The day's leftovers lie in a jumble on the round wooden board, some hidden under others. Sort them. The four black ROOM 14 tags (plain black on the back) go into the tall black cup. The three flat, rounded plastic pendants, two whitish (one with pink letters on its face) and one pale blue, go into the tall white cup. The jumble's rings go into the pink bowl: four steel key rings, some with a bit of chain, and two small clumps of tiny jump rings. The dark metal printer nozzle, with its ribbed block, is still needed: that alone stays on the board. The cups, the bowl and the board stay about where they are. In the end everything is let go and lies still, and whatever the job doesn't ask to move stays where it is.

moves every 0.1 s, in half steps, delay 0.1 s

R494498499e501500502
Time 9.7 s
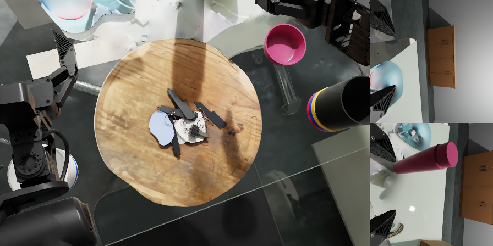C579 R567668348464560571589500545095e626624228 L456664311479525595598501522095e497624170

R477492498499498503500e500500507
R453482498502494506500e501500516
R431472498504492509500e504500524
R414468491502490511500e507498532
R401468482501488512500e507498539
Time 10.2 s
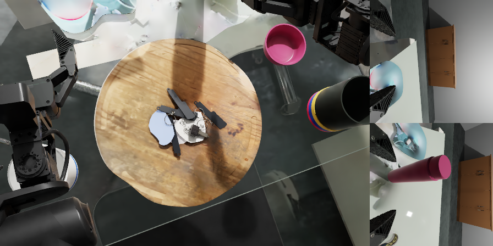C579 R556665347458558570587504548095e627624232 L456664311479525595598501522095e497624170

R394464472499486513500e509496545
R391468460496484512500e509494549
R394472451494484509500e510492554
R403480438490484507500e509488557
R414490426488484503500e512486557
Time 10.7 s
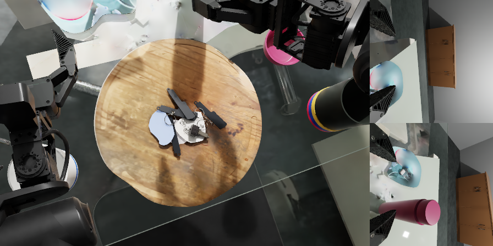C579 R529657336444556562580516558095e629622243 L456664311479525595598501522095e497624170

R432504418484486498500e515482558
R448518409481486493500e515478558
R472528408479488487500e515476558
R495540407479490483500e517474554
R518550408477490477500e518472551
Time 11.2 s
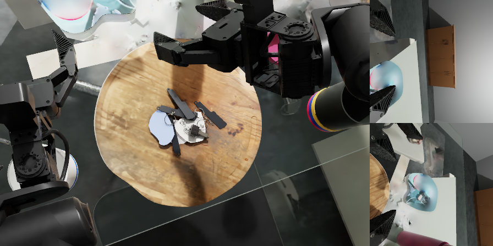C579 R516660315441566546575524562095e631618256 L456664311479525595598501522095e497624170

R540558410477492472500e518470548
R559556419479494469500e519468545
R575556425479496466500e516468542
R584552436481498465500e516468538
R593546442483498463500e515470533
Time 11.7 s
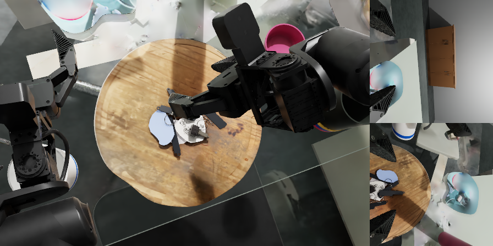C579 R529675289460589524577518561095e636610267 L456664311479525595598501522095e497624170

R595538451484498465500e515472529
R590530461486500468500e514474524
R582524468488500472500e511478519
R570516475490500475500e508482516
R552510484495500482500e505488511
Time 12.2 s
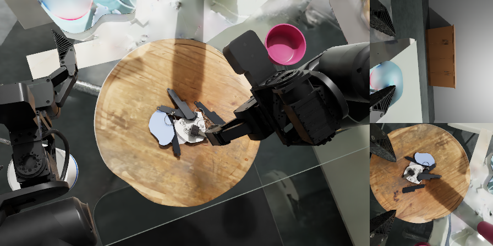C579 R551684276487599510580504560095e640604273 L456664311479525595598501522095e497624170

R530506494498500489500e503492508
R513502498e502496503
R504500502
hold
hold
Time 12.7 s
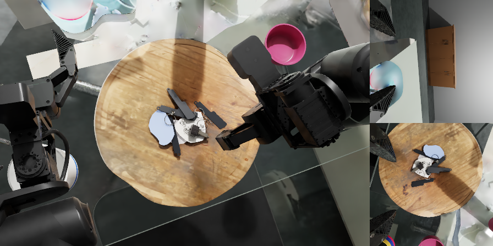C579 R556685275494599508580500560095e640603275 L456664311479525595598501522095e497624170

hold
R482512510509502506486
R462522516518504512486
R447530507521504517468
R438534505522504519474
R461524495512502511482
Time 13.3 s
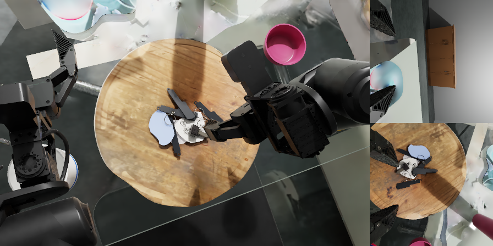C579 R548689280485596524582499557073e639606271 L456664311479525595598501522095e497624170

R465520495511500509474
R460520508518502512479
R461524500515502512484
R477516494504500507494
R481512496503500505479
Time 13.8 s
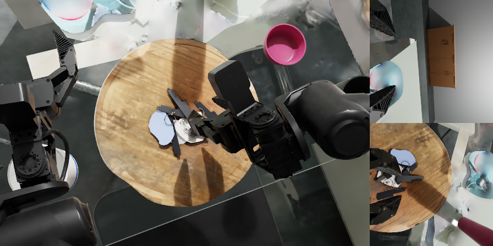C579 R539694282477590537583499555043e635611266 L456664311479525595598501522095e497624170

R478510503509502506480
R477512498507502507485
R481512493504500507494
R484510498505500504500
R486510497505500504500
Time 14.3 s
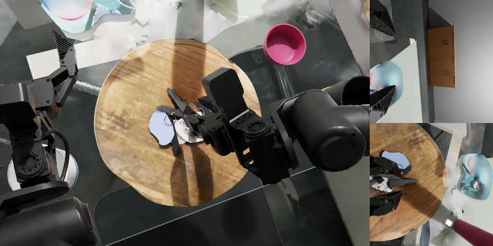C579 R534696284473586543584500554024e633614264 L456664311479525595598501522095e497624170

R484508498505500504500
R486508497505500504500
R488504496
R496504493
R497502495
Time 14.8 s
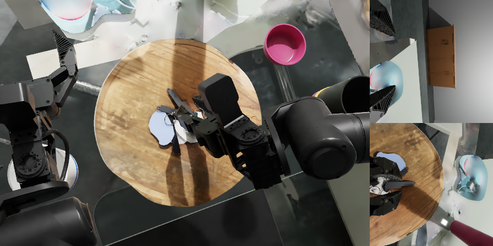C579 R532697285471584547584499554024e632615262 L456664311479525595598501522095e497624170

R498500497
R497500495
R497500495
R498500497
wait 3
R494514506496500498500
R488528515492498496500
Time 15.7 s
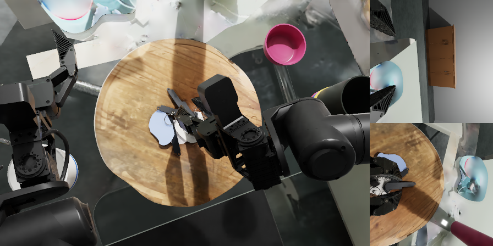C579 R531698284471584546584500554024e631615262 L456664311479525595598501522095e497624170

R485536527491498494500
R482538531494498494500
R483534528494498494500
R485532524494498494500
R489524519
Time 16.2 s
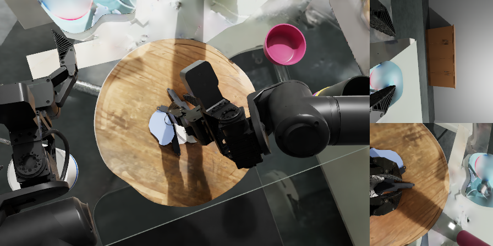C579 R528708288474589538583500556024e624616265 L456664311479525595598501522095e497624170

R495522511
R499516503
R501510502
R500506500
R500504500
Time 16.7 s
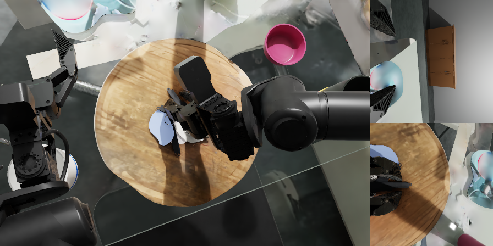C579 R527712290474589538583500556024e621617266 L456664311479525595598501522095e497624170

R500502500499500498484
R500502500499500498484
R500500500500500500488
R504500502500500500495
R504500502500500500495
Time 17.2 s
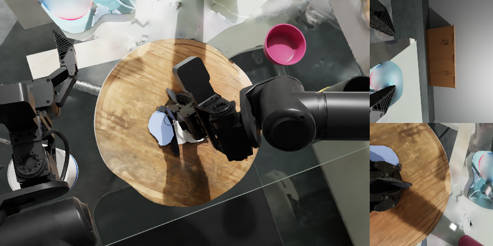C579 R527712290474589538583500556013e620617266 L456664311479525595598501522095e497624170

R501500502500500500495
R500492500
R500482500
R503462498
R506446498
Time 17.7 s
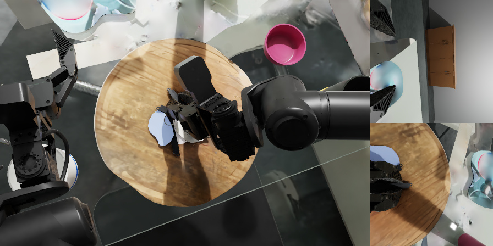C579 R527710290475589537583500556013e622616266 L456664311479525595598501522095e497624170

R519448489495486496490
R534454482492474491490
R546456486493470490490
R547456480494468492490
R549456476493468490490
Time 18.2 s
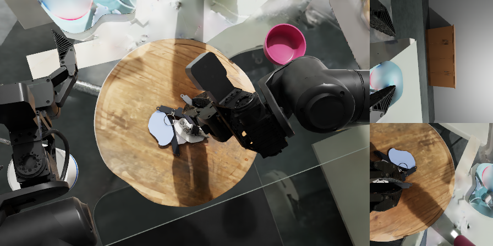C579 R534700285475593528573499568013e629611272 L456664311479525595598501522095e497624170

R551456475493468490490
R549456479493468490490
R550458478493468490490
R544460480494470492490
R541464479494474492490
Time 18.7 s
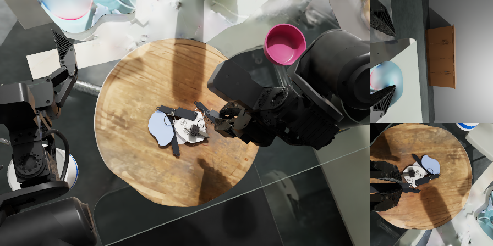C579 R548689276478597513548499588013e636601280 L456664311479525595598501522095e497624170

R522478490497486495490
R506490501
hold
hold
hold
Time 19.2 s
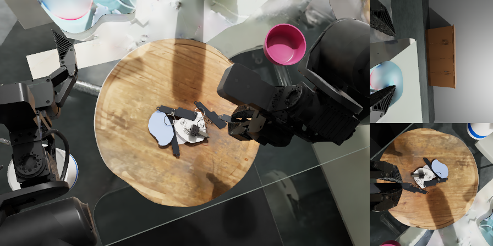C579 R552685274480598509540500591013e639597282 L456664311479525595598501522095e497624170

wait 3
R521494503499498498490
R542488508498498497490
R559482516498498494490
R567478517498498494490
R564478517
R566478518501500494490
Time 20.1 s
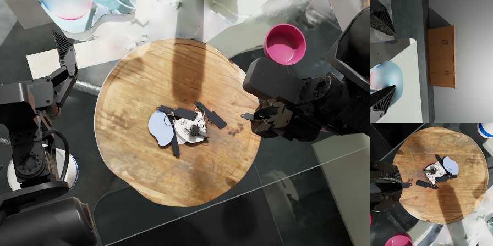C579 R564681276483598506538501592013e646590282 L456664311479525595598501522095e497624170

R570478518500500493490
R564478517498500494490
R567478520498498494490
R568478519498498494490
R567478520501500494490
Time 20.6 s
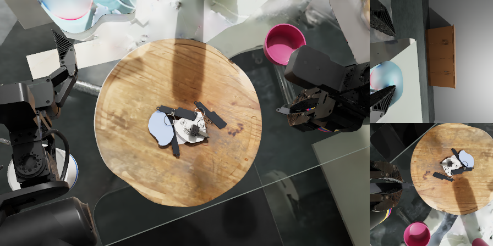C579 R581676278488599503536501593013e657579279 L456664311479525595598501522095e497624170

R568480519501500494490
R571482520500498493490
R569484521500498493490
R568484519500498493490
R569486516500500493490
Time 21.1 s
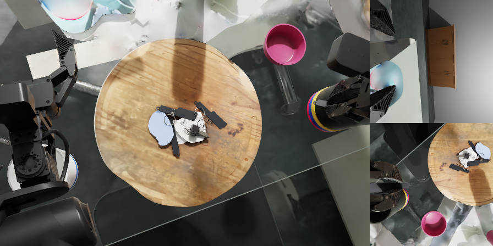C579 R598672282494600501535501594013e665568274 L456664311479525595598501522095e497624170

R561488515501500494490
R544492511
R534494508501500497490
R531496506498500497490
R529496507
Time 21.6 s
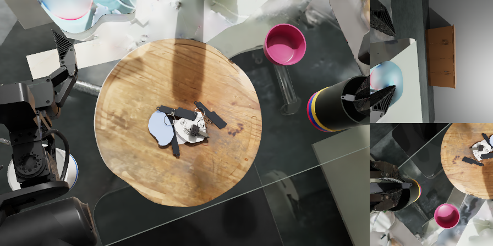C579 R610670284497600501534500594013e670560269 L456664311479525595598501522095e497624170

R523496509
R517496508502500499490
R515496504
R514498503
R514498503499500498490
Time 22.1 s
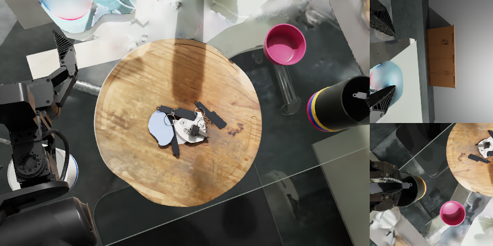C579 R615669285499600500534500594013e672556266 L456664311479525595598501522095e497624170

R516498502
R511500505
R503500505
hold
hold
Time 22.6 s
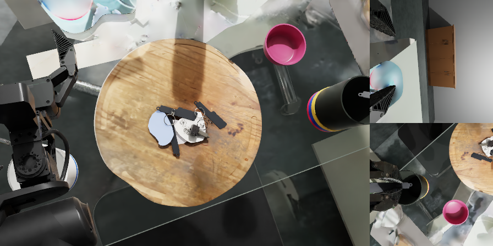C579 R618668286500600500534500594013e672555265 L456664311479525595598501522095e497624170

hold
R503518505
R508538509
R507558500
R503570493
R499556491
R500558493
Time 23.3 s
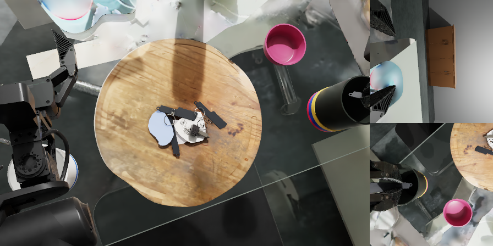C579 R619679287499600500534500594013e671560267 L456664311479525595598501522095e497624170

R499568498
R502556492
R499556491
R498566497
R499554491
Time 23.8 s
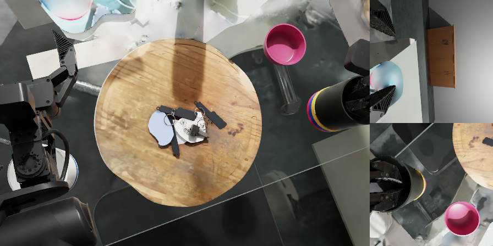C579 R619694288500600501534500594013e668568269 L456664311479525595598501522095e497624170

R499552491
R499562498
R500558493
R500548493
R499526496500498500514
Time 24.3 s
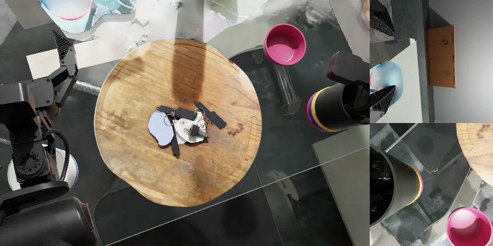C579 R619707287500600500534500594013e665577271 L456664311479525595598501522095e497624170

R499510496500498500509
R499502498500500500507
hold
hold
hold
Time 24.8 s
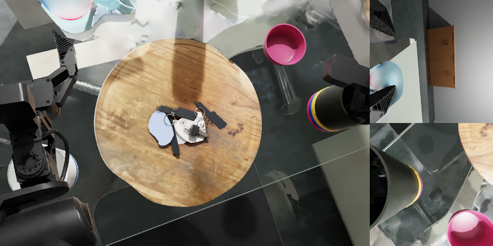C579 R619710287500600500533500594021e664578271 L456664311479525595598501522095e497624170

hold
R498468501
R498436501
R500406507
R501392509
R501384512
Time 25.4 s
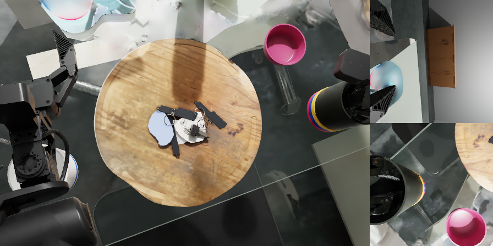C579 R619696285500600499534501594021e667571270 L456664311479525595598501522095e497624170

R499384513
R489402512
R478420510
R483454507
R494484509
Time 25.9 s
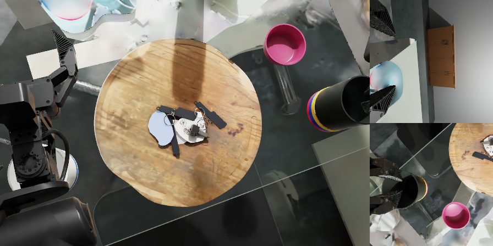C579 R616673286500600499534501594021e671559268 L456664311479525595598501522095e497624170

R502498503
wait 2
R478498496
R453498491
R428502490
R422504492
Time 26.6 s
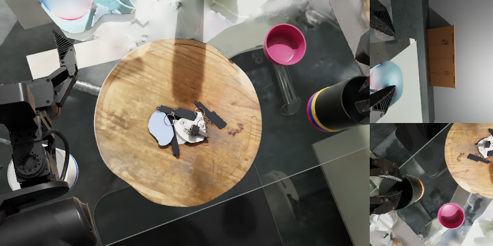C579 R611672285501600500534500594021e669563271 L456664311479525595598501522095e497624170

R420506489
R448504494
R451510492
R443516490
R426520483
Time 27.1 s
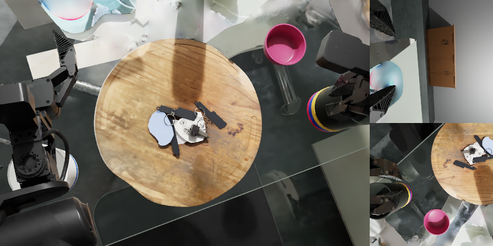C579 R596674283500600501534499594021e660574278 L456664311479525595598501522095e497624170

R452514489e461522529
R452518489e460518527
R443522495
R428526486
R453518488
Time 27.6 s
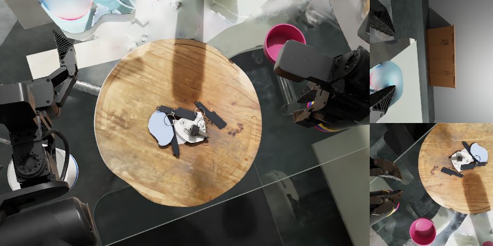C579 R582679280500600501534499594021e649583285 L456664311479525595598501522095e497624170

R453518488498500501506
R443524488500502500506
R430530482500500500505
R455520487
R454520485
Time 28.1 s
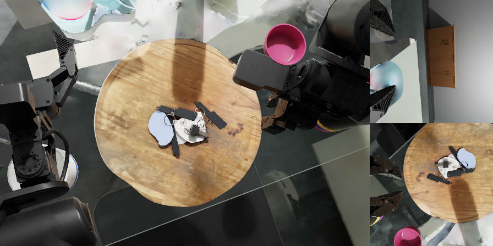C579 R569684278500600501534499594026e636591288 L456664311479525595598501522095e497624170

R443526488
R429528480
R457518486
R457518486
R448526487497502499500
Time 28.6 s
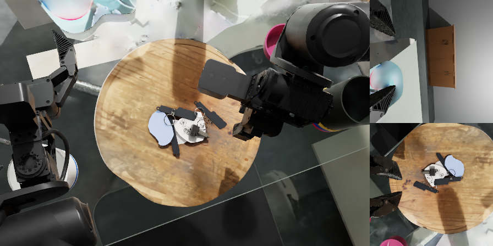C579 R556689276500600501534499594027e624597289 L456664311479525595598501522095e497624170

R438526484
R455520487
R463516489500500500506
R467514491500500500506
R470512491
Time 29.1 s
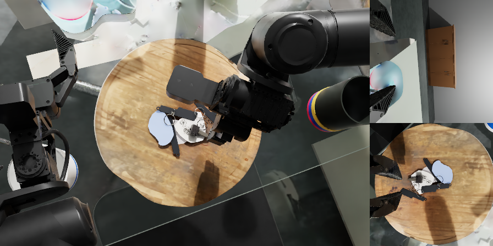C579 R546694274500600500535500594028e614600289 L456664311479525595598501522095e497624170

R476512492
R480510492
R484508494
R485508496
R487508495
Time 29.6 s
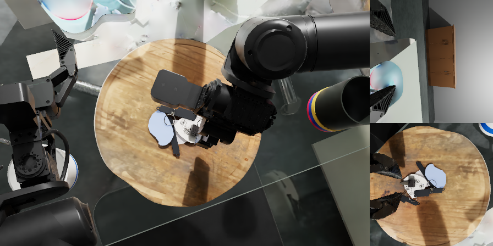C579 R540696272500600500534500594032e608602288 L456664311479525595598501522095e497624170

R486506493
R488506493
R493504497
hold
hold
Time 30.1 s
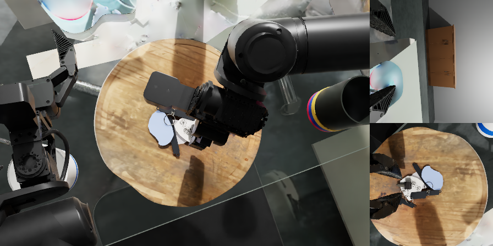C579 R538697272500600500534500594032e605603287 L456664311479525595598501522095e497624170

hold
R499520498
R499540498500498500500
R501548497500496500500
R499546496499494498500
R501534497
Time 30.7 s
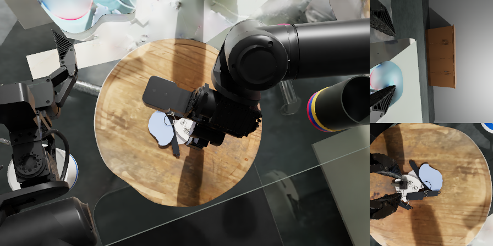C579 R537705272500600500532500595032e604604286 L456664311479525595598501522095e497624170

R501526497
R501516497
R501510497
R499506498
R501504497
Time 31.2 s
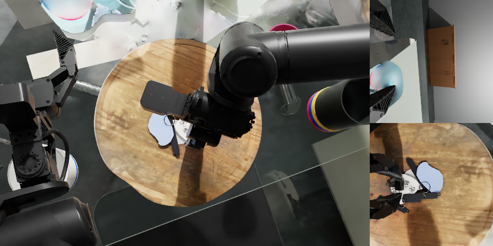C579 R537710272500600500531500595032e601605285 L456664311479525595598501522095e497624170

R501502497500500500480
R501502497500500500480
R500502500500500500485
R500500500500500500490
R500500500500500500490
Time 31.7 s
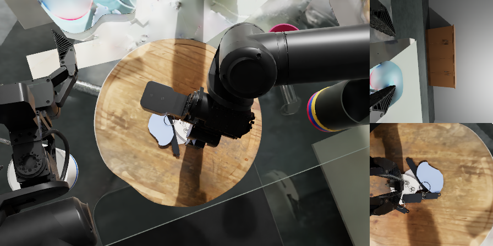C579 R537710272500600500531500595023e601605285 L456664311479525595598501522095e497624170

R500500500500500500490
R500492500
R500482500
R500464500
R499452503
R497468507
R497488507
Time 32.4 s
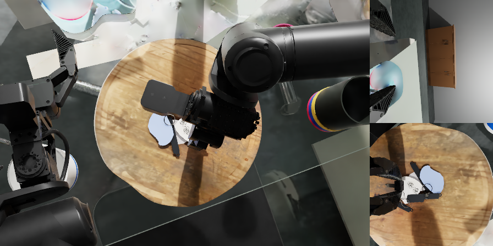C579 R537704271501600500531500595023e603604286 L456664311479525595598501522095e497624170

R501496504
R501496502
R501496502
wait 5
R514500488500504500490
R526500475
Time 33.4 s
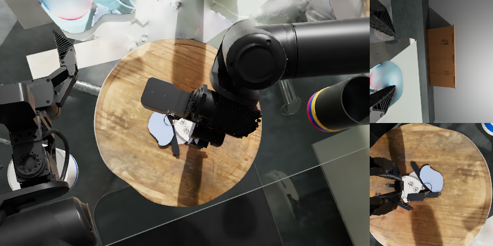C579 R538703271500600500532499595023e604604286 L456664311479525595598501522095e497624170

R544504454498506501490
R552504445498508501490
R547504451497506499490
R538516460497506499490
R533526466
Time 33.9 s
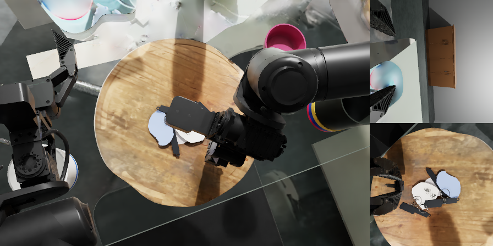C579 R547703263500600501537500593023e615607283 L456664311479525595598501522095e497624170

R524536474
R510540486
R502532496
R501522494
R498512494
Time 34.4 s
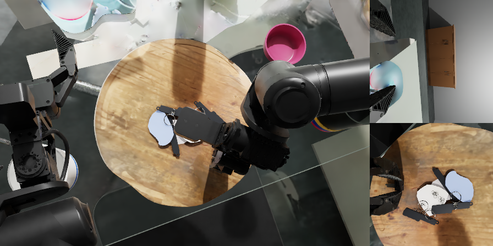C579 R551710260500600500538500593023e617609280 L456664311479525595598501522095e497624170

R499508496
R499506496500502500514
R499504496500502500510
R499504496500500500508
hold
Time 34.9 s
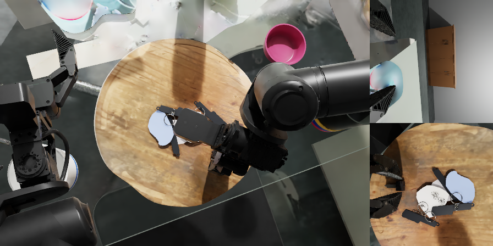C579 R550711259500600500538500592031e617609279 L456664311479525595598501522095e497624170

hold
hold
hold
R500474500
R500448500
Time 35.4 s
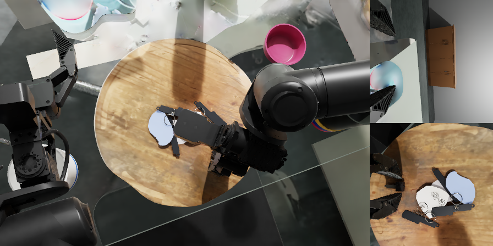C579 R550711259500600500538500592032e617609279 L456664311479525595598501522095e497624170

R498436504
R498438508
R499464506
R499488506
R502498503
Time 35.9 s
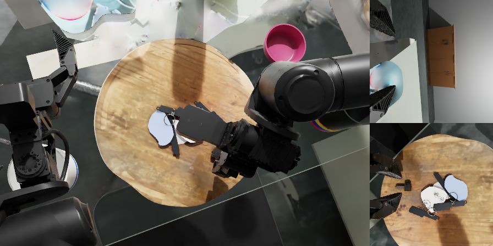C579 R550699258500600500538500592032e619607281 L456664311479525595598501522095e497624170

R502498503
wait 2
R490498524501508502500
R480498545502518503500
R474500566504524507500
R478500563504524507500
R482500558503522505500
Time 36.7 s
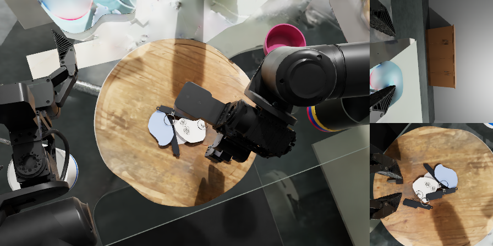C579 R546699267496600502549500587032e620606282 L456664311479525595598501522095e497624170

R487500535502514503500
R490500528502510503500
R489500527502510503500
R491500530501512502500
R492500524501510502500
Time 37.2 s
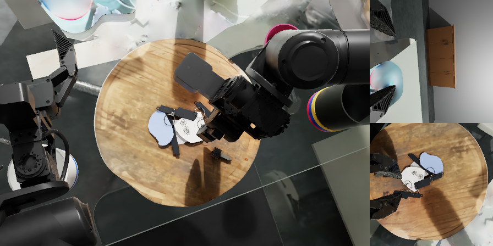C579 R543699276494600505559500581032e620605283 L456664311479525595598501522095e497624170

R491500518501508502500
R491502516501506502500
R493500514501506502500
R491500516
R491500516501506502500
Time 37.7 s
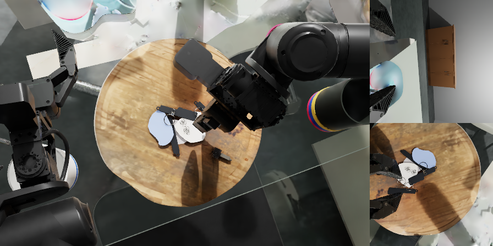C579 R542699281493600506563500577032e620605283 L456664311479525595598501522095e497624170

R494500509
hold
hold
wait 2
R498520501494498509500
R497540502488498518500
